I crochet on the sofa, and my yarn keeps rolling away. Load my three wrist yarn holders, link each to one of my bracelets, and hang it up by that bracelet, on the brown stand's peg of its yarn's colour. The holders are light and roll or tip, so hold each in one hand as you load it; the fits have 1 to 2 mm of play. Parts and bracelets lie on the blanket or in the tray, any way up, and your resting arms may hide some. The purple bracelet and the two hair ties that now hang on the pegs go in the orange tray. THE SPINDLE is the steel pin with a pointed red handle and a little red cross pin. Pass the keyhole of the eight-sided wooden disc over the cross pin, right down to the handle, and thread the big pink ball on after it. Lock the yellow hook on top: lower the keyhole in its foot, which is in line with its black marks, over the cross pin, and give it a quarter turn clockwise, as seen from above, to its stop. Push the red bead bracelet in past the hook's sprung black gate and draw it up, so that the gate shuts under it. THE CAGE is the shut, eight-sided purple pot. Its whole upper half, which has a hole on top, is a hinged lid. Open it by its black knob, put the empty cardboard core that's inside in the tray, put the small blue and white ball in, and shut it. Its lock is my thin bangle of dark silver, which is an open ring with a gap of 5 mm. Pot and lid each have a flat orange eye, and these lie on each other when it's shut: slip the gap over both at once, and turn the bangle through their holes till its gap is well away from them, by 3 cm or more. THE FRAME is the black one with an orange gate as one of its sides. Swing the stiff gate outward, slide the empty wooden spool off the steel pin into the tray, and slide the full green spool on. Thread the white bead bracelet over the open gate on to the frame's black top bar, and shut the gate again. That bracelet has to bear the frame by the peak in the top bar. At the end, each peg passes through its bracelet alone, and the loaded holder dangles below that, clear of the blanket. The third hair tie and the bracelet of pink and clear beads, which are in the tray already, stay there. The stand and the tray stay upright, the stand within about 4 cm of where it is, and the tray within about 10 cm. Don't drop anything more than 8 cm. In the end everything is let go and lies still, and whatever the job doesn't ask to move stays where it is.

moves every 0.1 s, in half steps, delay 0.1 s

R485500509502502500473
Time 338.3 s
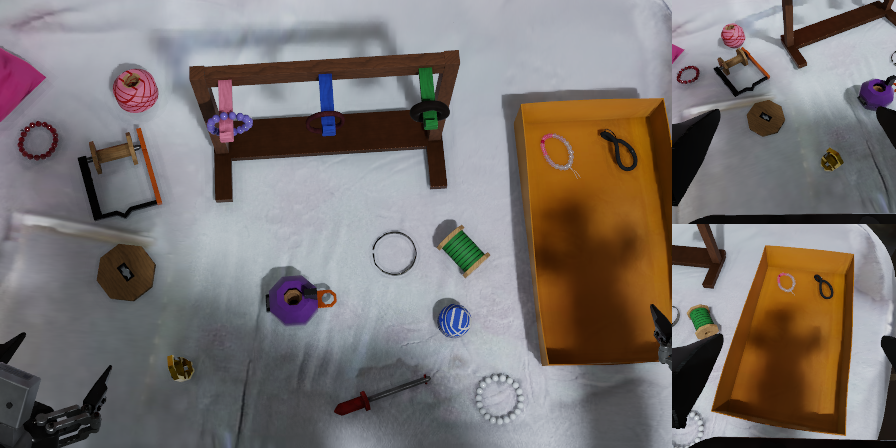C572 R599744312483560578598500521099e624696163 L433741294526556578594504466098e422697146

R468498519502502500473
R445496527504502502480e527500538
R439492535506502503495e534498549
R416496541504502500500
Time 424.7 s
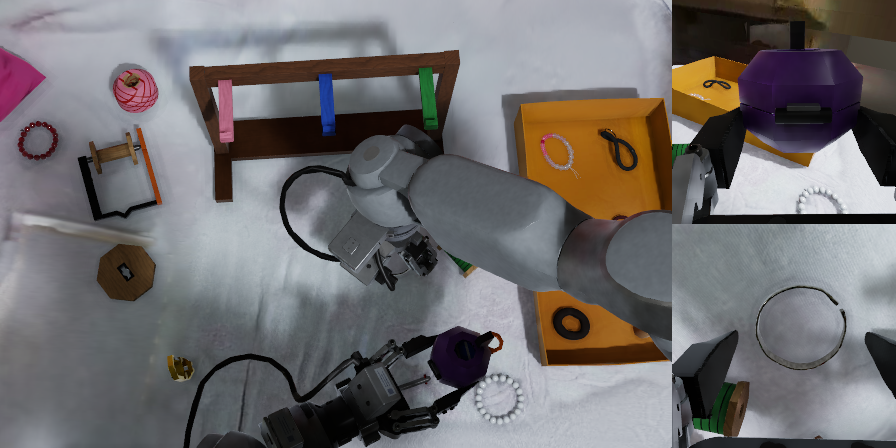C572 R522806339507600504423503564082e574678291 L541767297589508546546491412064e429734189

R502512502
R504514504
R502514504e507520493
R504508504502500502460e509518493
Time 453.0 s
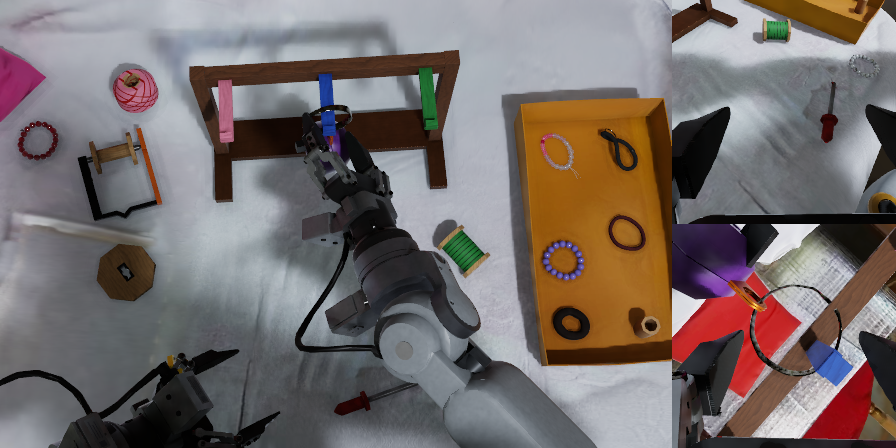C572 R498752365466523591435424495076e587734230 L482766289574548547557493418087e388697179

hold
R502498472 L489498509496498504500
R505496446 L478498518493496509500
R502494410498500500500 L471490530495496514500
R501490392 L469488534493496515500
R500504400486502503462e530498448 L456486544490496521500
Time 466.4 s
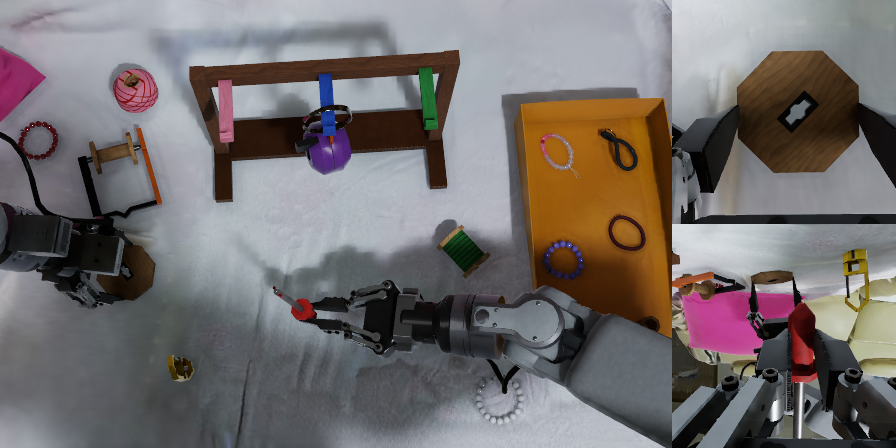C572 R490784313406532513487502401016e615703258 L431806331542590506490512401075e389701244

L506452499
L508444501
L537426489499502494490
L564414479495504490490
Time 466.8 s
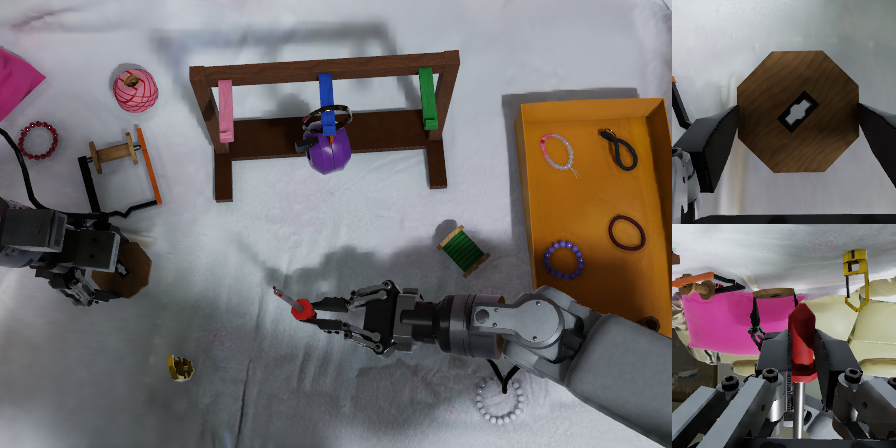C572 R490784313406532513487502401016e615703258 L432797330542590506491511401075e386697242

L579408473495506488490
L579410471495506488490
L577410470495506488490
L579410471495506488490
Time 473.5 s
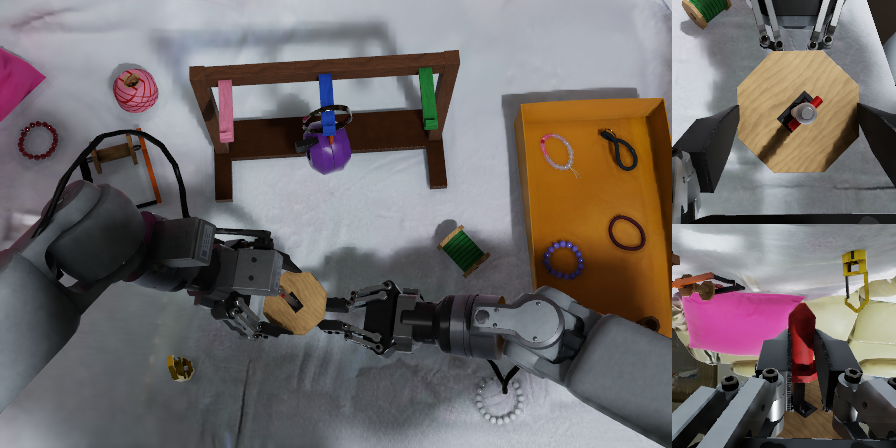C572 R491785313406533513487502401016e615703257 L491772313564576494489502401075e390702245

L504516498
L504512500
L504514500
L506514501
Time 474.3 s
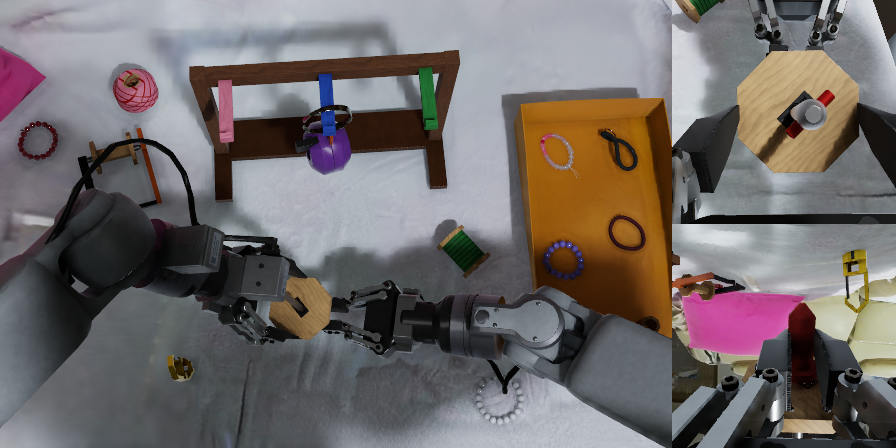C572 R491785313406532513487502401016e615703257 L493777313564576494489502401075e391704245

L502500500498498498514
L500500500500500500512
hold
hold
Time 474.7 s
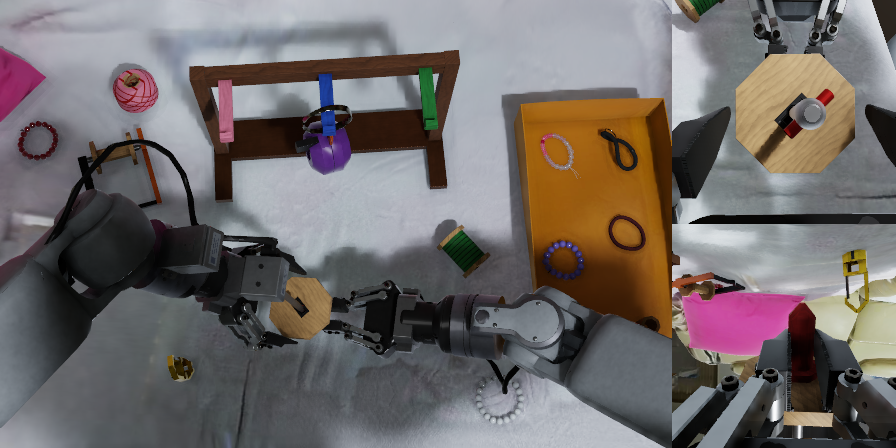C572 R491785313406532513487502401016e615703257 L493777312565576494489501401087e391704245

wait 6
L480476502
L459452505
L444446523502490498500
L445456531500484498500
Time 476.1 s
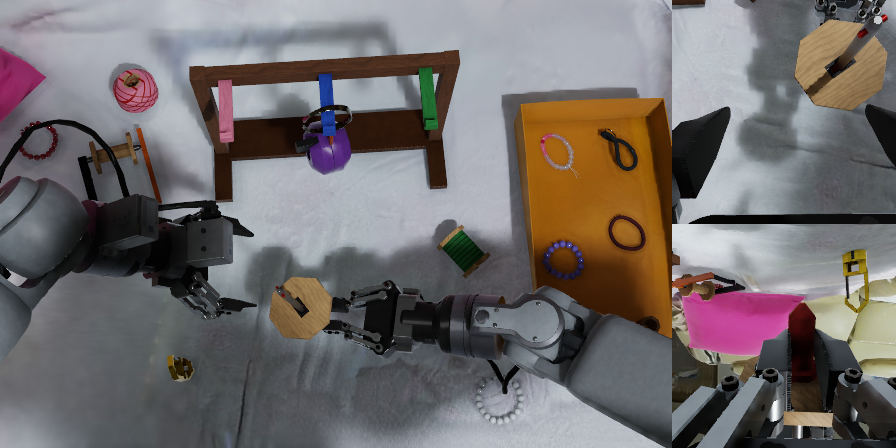C572 R491785313406532513487502401016e615703257 L477769324565575509510502401087e385698240

L448524564498460500500e506520482
L448522564498460498500e509524483
L451524562498460498500
L449524562498460498500
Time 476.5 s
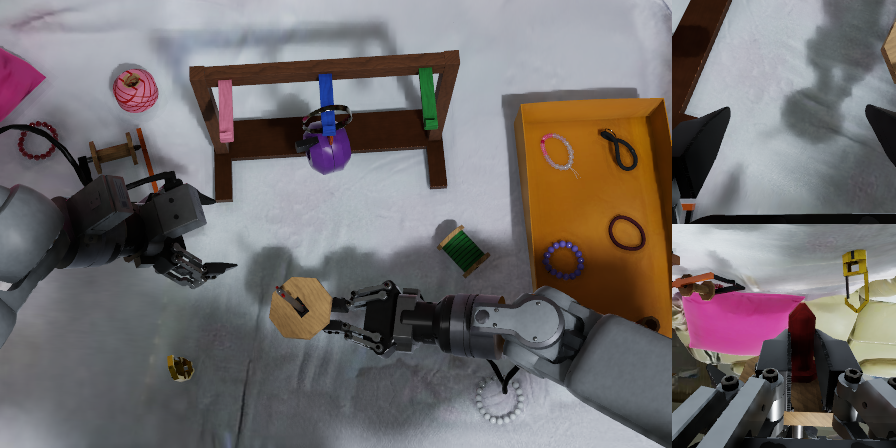C572 R491785313406532513487502401016e615703257 L469772335562575524534502406087e385700236

L451524560498462498500
L449524562498462498500
L448524564498460498500
L447526562498460498500
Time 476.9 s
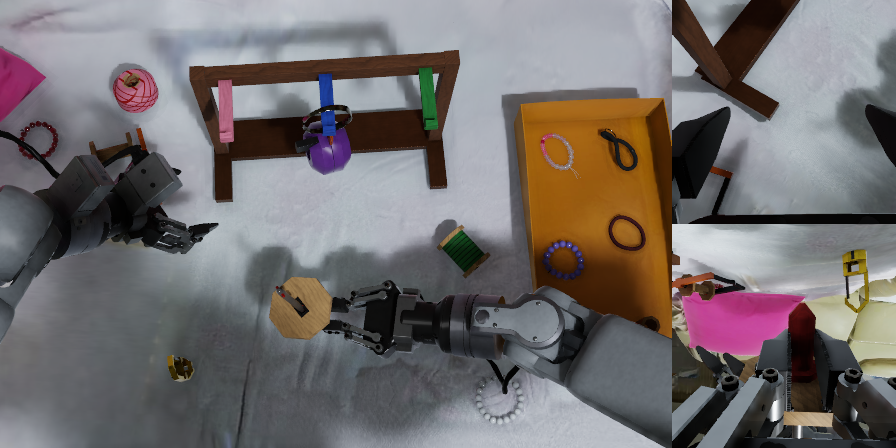C572 R491785313406532513487502401016e615703257 L458776350553574542561501421087e389705235

L449526560498460498500
L447524560498460498500
L449524560498460498500
L447526560498460498500e526522520
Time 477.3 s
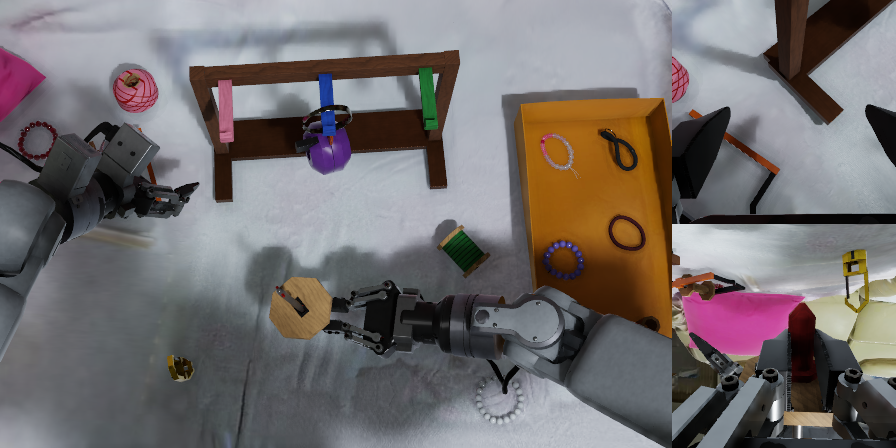C572 R491785313406532513487502401016e615703257 L448780363540573555581500441087e394712237

L449526560498460496500e528518526
L447524562498462498500
L451524558496462498500
L449522558498462498500
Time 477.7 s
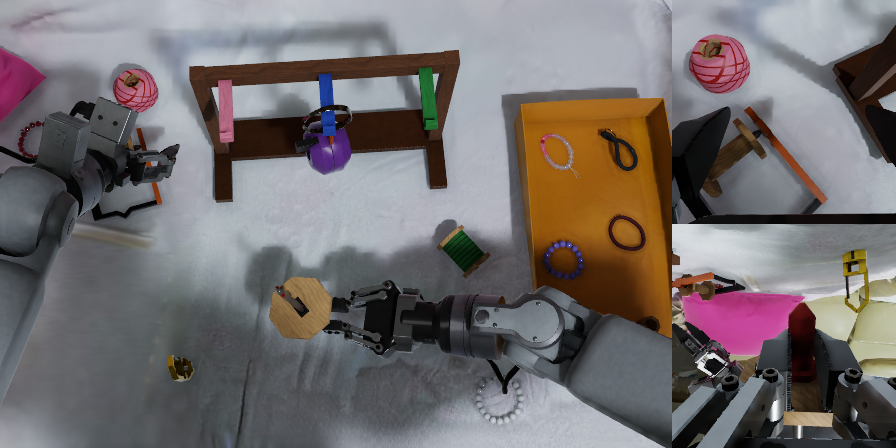C572 R491785313406532513487502401016e615703257 L439785376525573564594498466087e401717241

L456520550498466498500
L460522543498470498500e525502536
L467516533498478498500e511492531
L470514526498484500500
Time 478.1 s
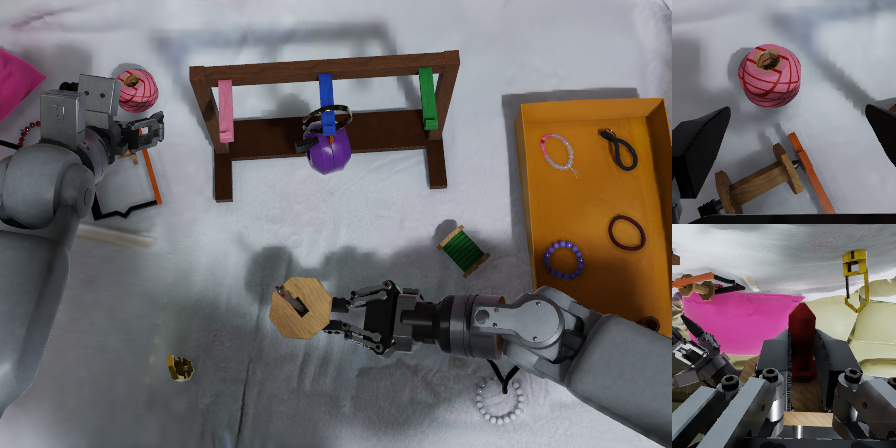C572 R491785313406532513487502401016e615703257 L431787386511573567599497487087e408720248

L483510513498490500500
L496508502
L496504498
L498504498
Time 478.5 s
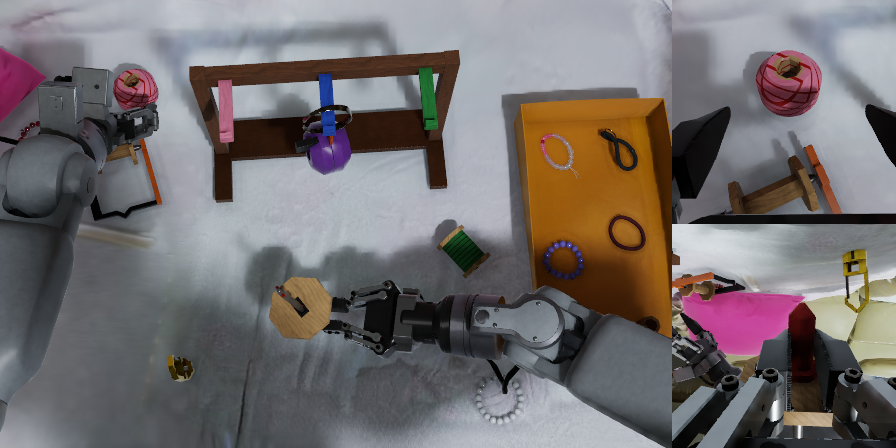C572 R491785313406532513487502401016e615703257 L428789389507573568600497493087e411720251

L498504498
L498504498
L498504498
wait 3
L501508506498484500500
L505516512498470498500
L519518514496466496500
L509518515496464498500e556514529
L504524526498472498500e541496542
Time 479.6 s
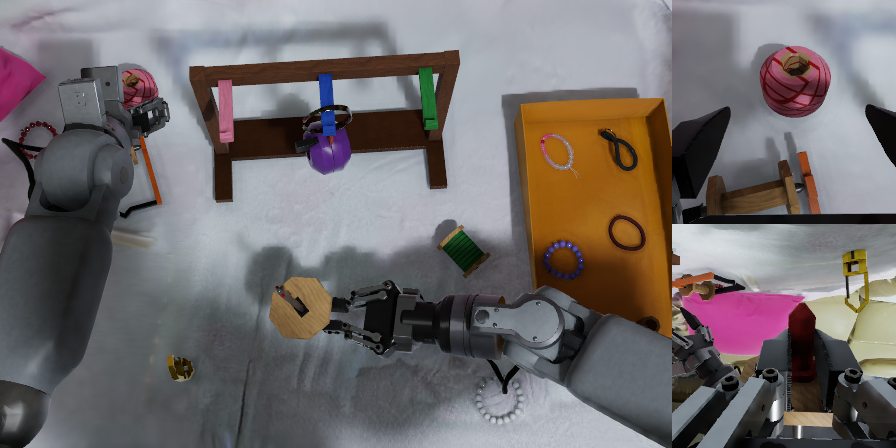C572 R491785313406532513487502401016e615703257 L429792391494575566599496514087e420724254

L499530534500484500500
L490528519498492502500
L491524515
L492520519
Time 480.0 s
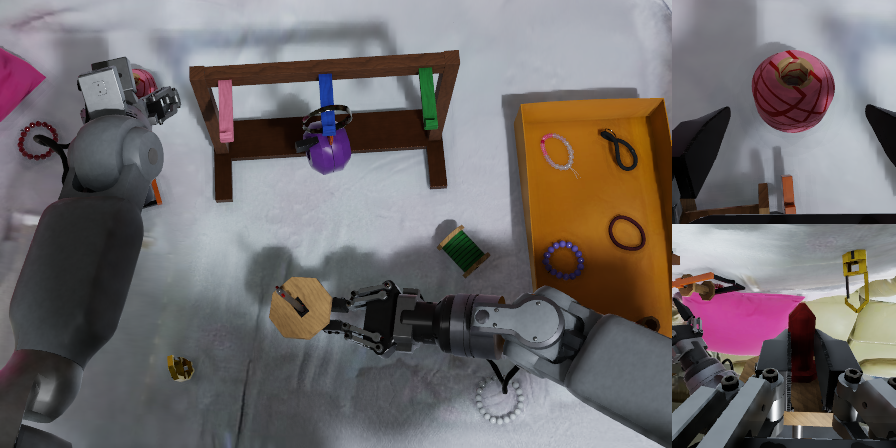C572 R491785313406532513487502401016e615703257 L430797396487576564597495525087e427723260

L496520520
L493518513e498482524
L493514511e496482520
L491506509
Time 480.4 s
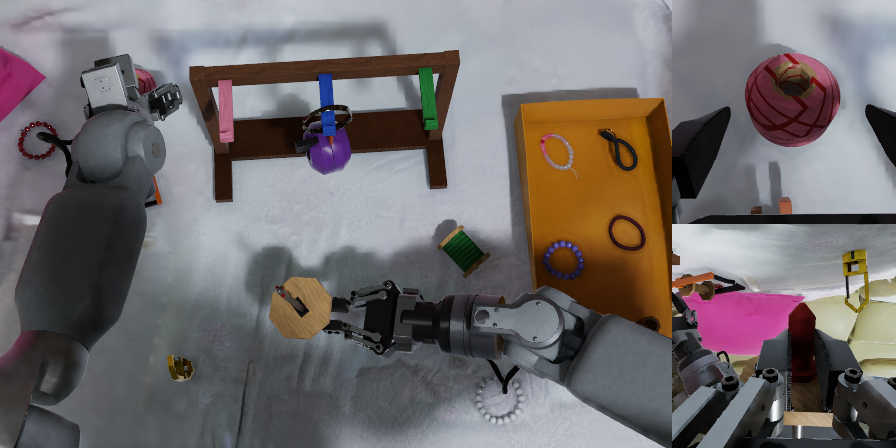C572 R491785313406532513487502401016e615703257 L429801399487576564597495525087e428721265

L493506507
L499506510
L499506512
L497508512
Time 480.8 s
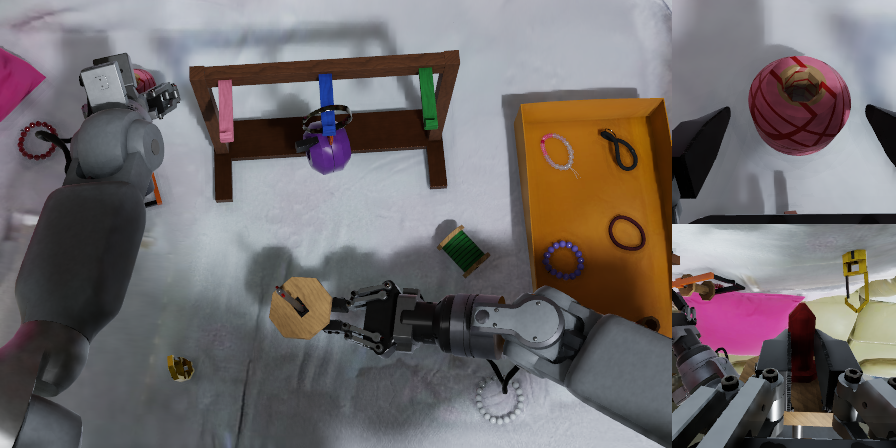C572 R491784313406532513487502401016e615703257 L428803400487576564597496525087e429719267

L497504508
L498502504500500500460
L500498504500500500460
L502496504502500500460
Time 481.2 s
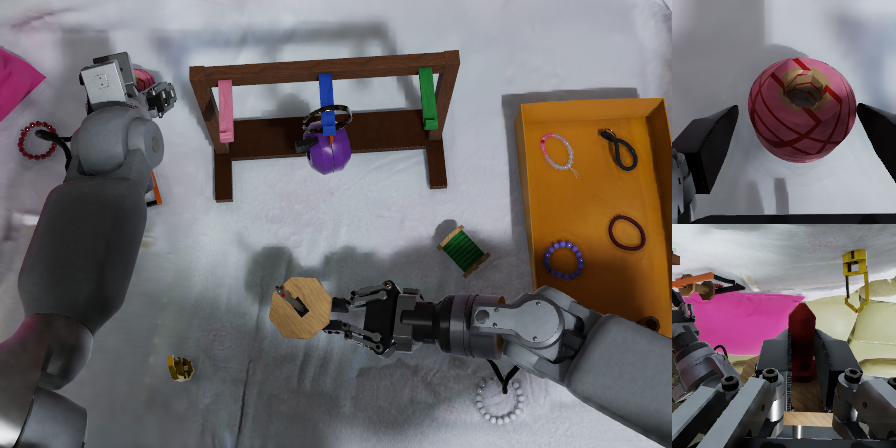C572 R491784313406532513487502401016e615703257 L428804401487576564597496525070e430719268

L502496502502500500460e492494501
L500496502500500500460e492494503
L500496502500502502460
L500496504
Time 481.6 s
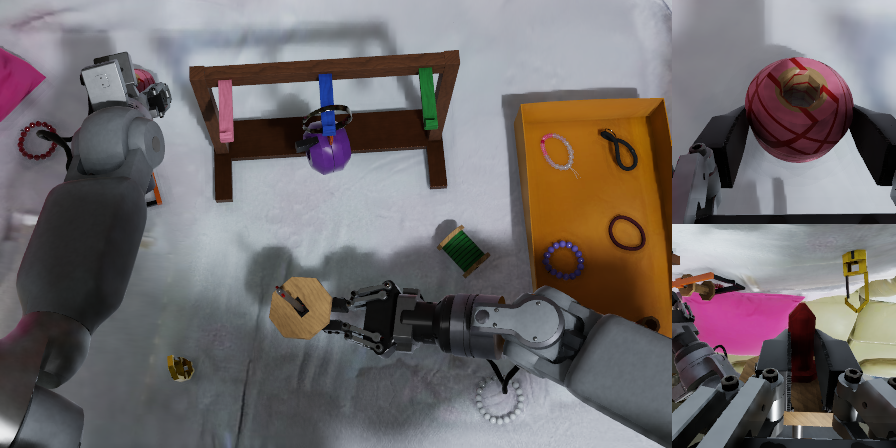C572 R491784313406532513487502401016e615703257 L428804401487576564597495525061e429718269

L500496502
L500496502
L500496504
L500496504
L500496504
L500496504
L500496504
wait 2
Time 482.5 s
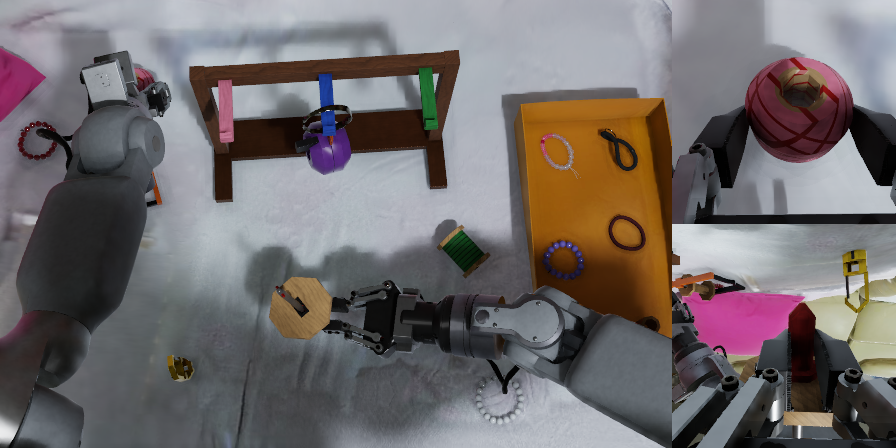C572 R491784313406532513487502401016e615703257 L428804401487576564597496525061e429718269

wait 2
L500484498
L500470498
L502454498
L506446497
L518432471504508494490
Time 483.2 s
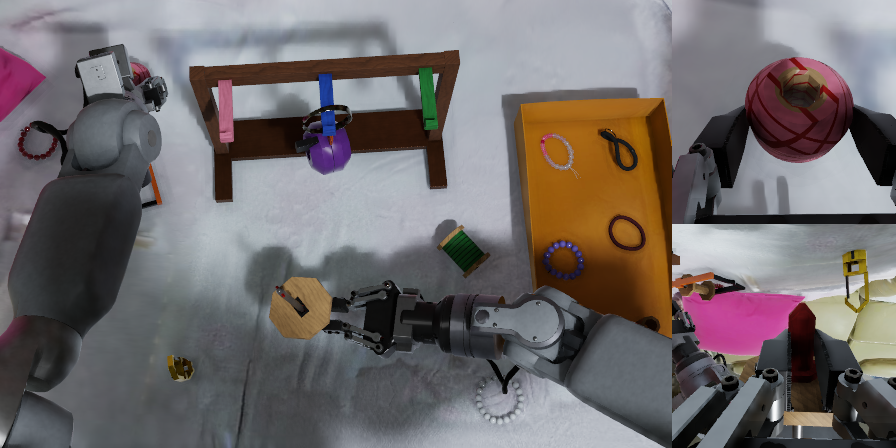C572 R491784313406532513487502401016e615703257 L428798401486576564597496525061e425718266

L533422445505514492490
L541430421504516494490e415504416
L557434419507518493490e416494421
L556444410507520493490
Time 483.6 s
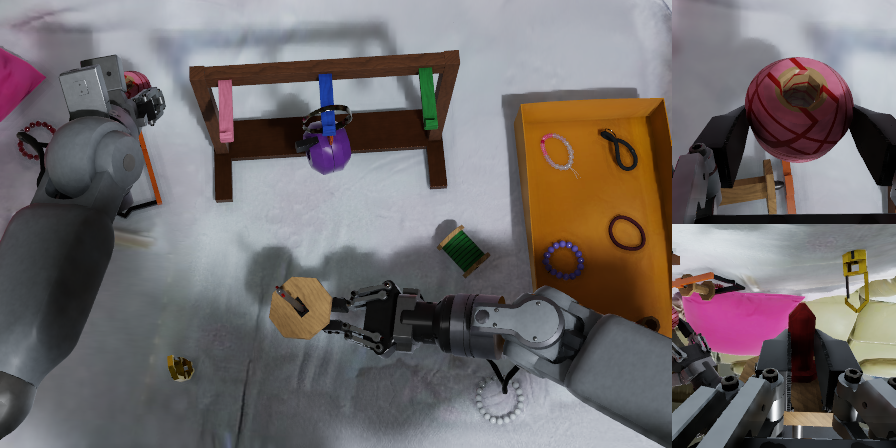C572 R491784313406532513487502401016e615703257 L432785389494575566598492518061e413720253

L556452404507518493490
L554452402507518493490
L556454402505518492490e427458434
L554454404505516492490e425444441
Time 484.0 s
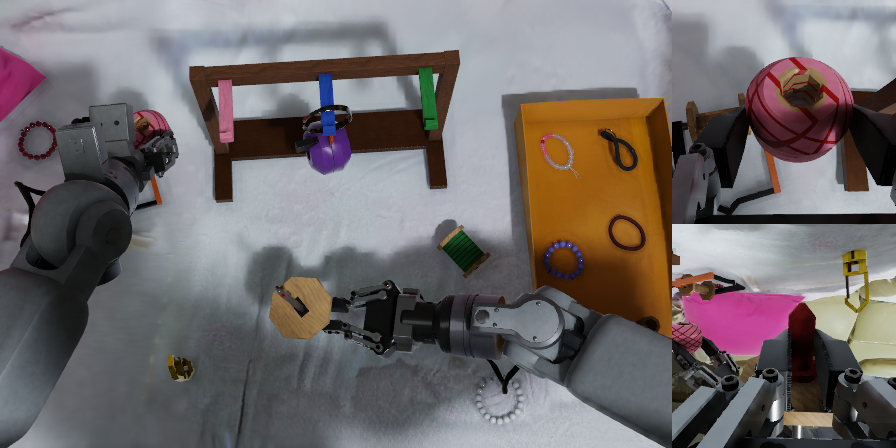C572 R491784313406532513487502401016e615703257 L441777370506573568599486506061e400717237

L552456402506518495490
L559462397505518492490
L555462396503518492490
L555458400505518492490
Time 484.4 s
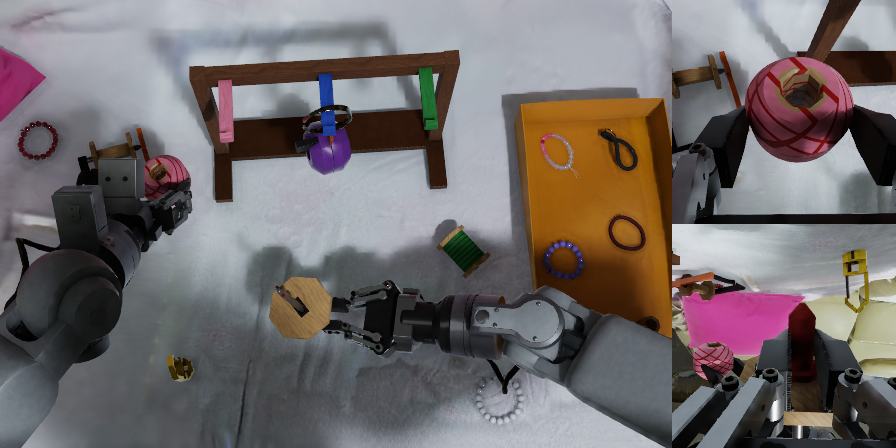C572 R491784313406532513487502401016e615703257 L450769350517570569598482495061e387706225

L553460398505518492490
L555462396505518492490e456426456
L555462396503516492490
L555462396503516492490
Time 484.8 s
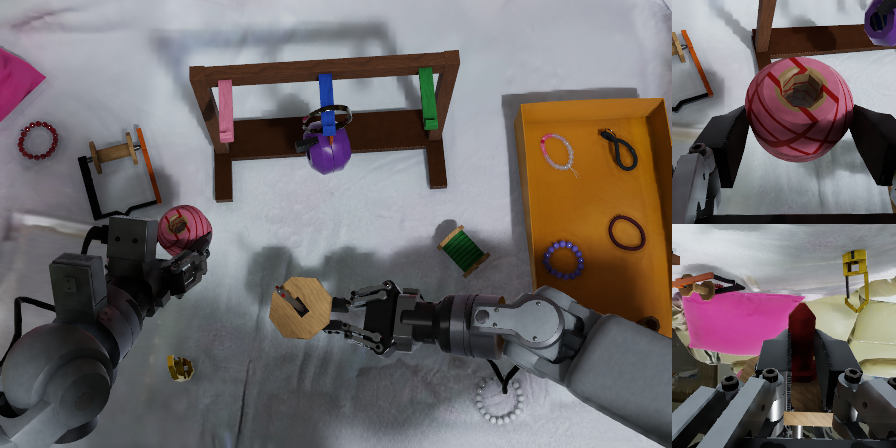C572 R491784313406532513487502401016e615703257 L459762331527566569596478483061e378693215

L555460396503518492490
L551462398503518492490
L548464402503516492490
L544468411503514494490e485410513
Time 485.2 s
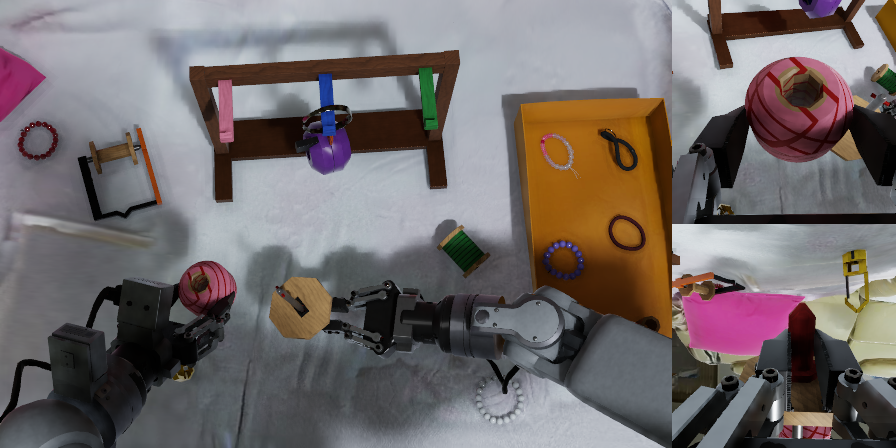C572 R491784313406532513487502401016e615703257 L468754312538563568592473473061e372674212

L541470419503514494490
L533476437500512496490
L526484450498508496490
L516490473
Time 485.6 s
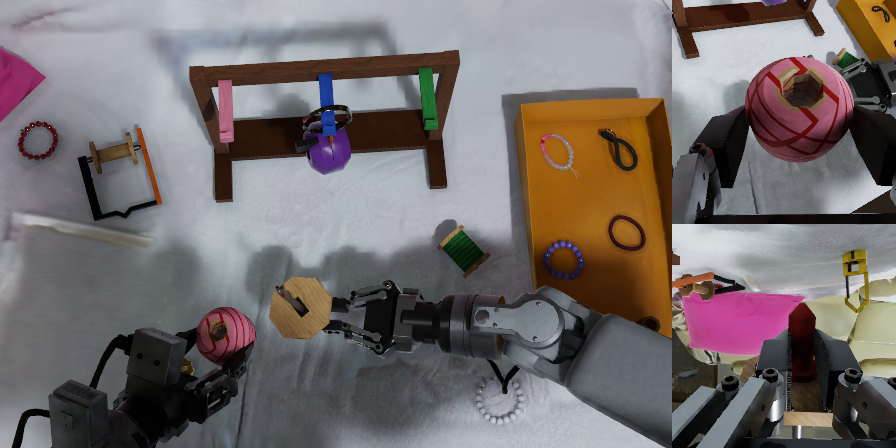C572 R491784313406532513487502401016e615703257 L474749298545560566589471465061e370658216

L507498487
L503500494
L503500494
L504500496
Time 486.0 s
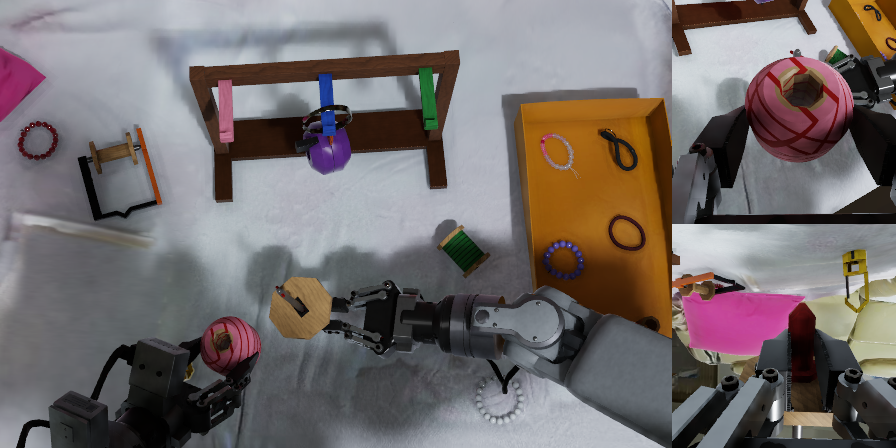C572 R491784313406532513487502401016e615703257 L475748296547560565588470464061e370656218

L504500496
L504498496
L502498498
hold
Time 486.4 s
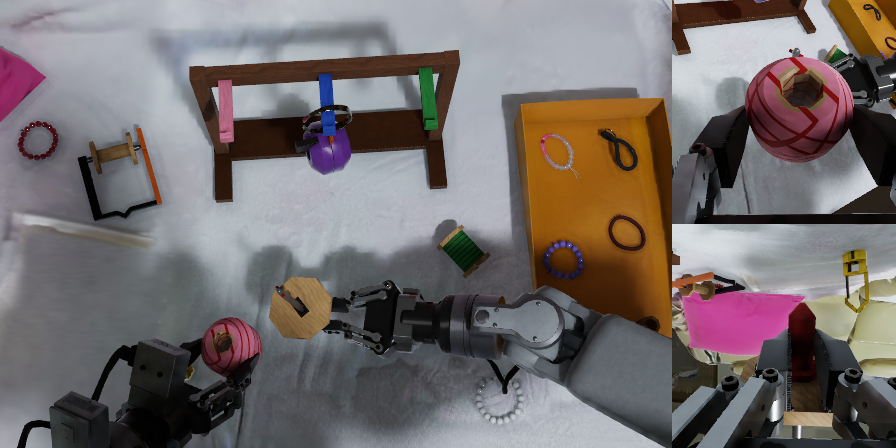C572 R491784313406532513487502401016e615703257 L475748296547560565588470464061e370658217

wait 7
L512500527
L524498552500500502490
L514494553
L510494547
L510500543
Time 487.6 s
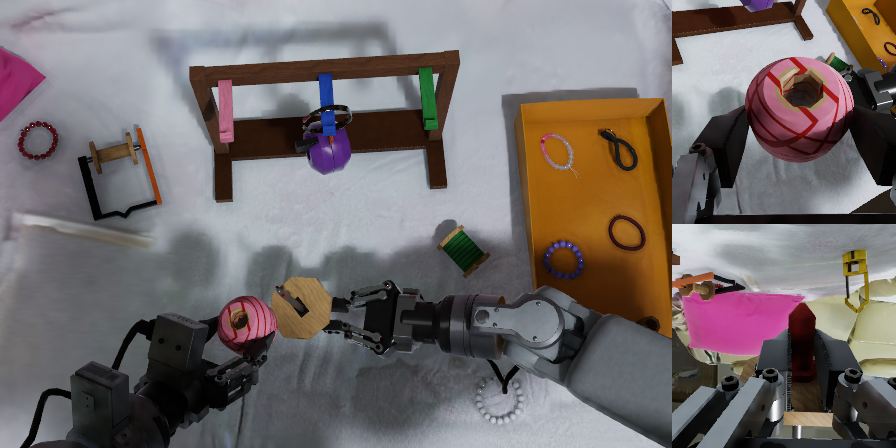C572 R491784313406532513487502401016e615703257 L479748303547561564588470464061e372673210

L510498543
L505500535
L502502524
L502506518e514536499
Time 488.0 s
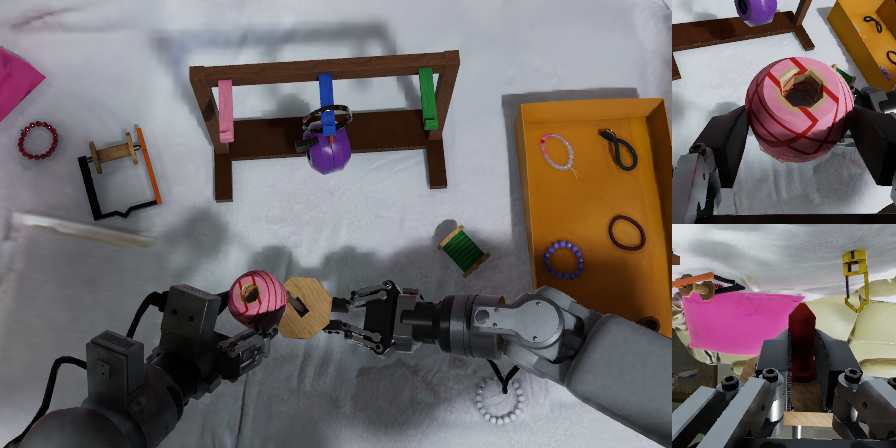C572 R491784313406532513487502401016e615703257 L482747309547560565588470464061e375686209

L505508516
L503506516500498502490
L501508516
L503508514
